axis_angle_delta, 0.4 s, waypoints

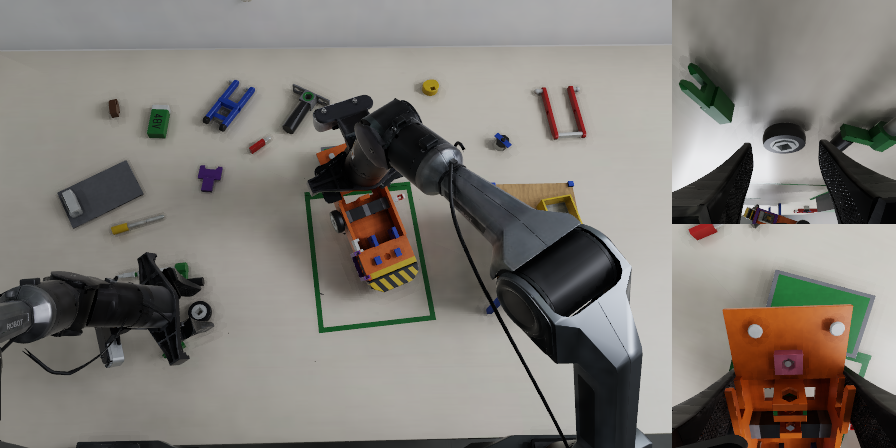R 412 -35 89, 23 14 -96, 38 -92 -4, 80. L 234 206 25, 19 -48 -86, 93 37 0, 55. Camera 3 3 850, 41 -1 -91, -2 -100 0

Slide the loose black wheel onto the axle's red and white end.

right position: 0.1 0.0 0.0; rotation: 0.13 0.02 -0.99 0.6; gripper: 3.9
left position: 0.0 -0.2 -0.6; rotation: 0.93 -0.27 -0.24 0.9; gripper: 1.5
